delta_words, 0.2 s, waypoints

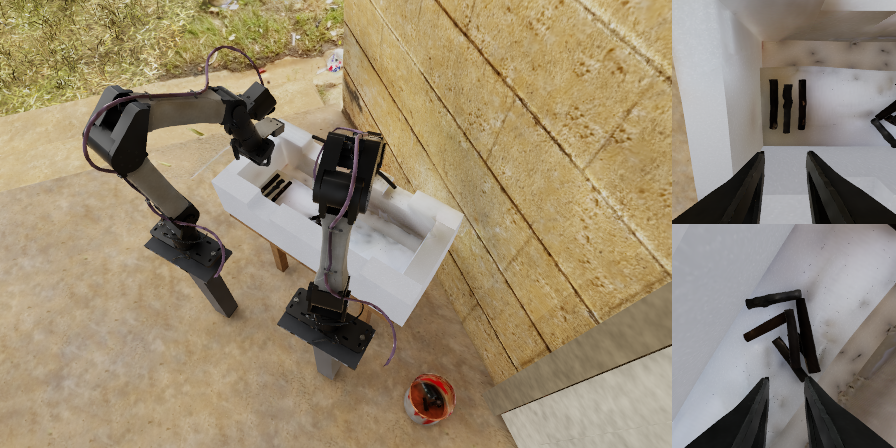R 8 918 609, -36 93 -1, 2 2 100, 25. L -200 854 724, 14 97 19, 81 -1 -58, 30. Camera 1401, 0 85 52, 100 0 0

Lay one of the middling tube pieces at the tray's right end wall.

R left 7 down 9 away 5 ccw 1 tipleft 2 close 1 L tipaway 0 open 1
